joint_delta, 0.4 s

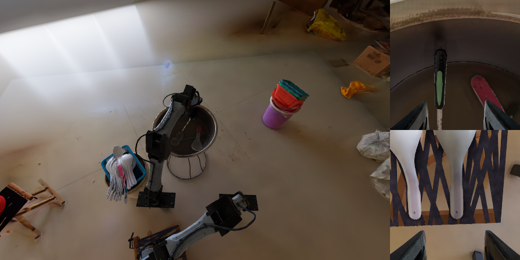R joints 122 120 95 -57 0 13, -225 140 438, -7 13 -99, 95 32 -3, 51. L joints -20 123 124 -66 6 9, 471 37 557, 34 -24 -91, -52 -86 3, 47. Camera -133 8 1352, 52 2 -85, 3 -100 0

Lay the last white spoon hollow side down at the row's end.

R500500500500500500501 L444445390507450322501
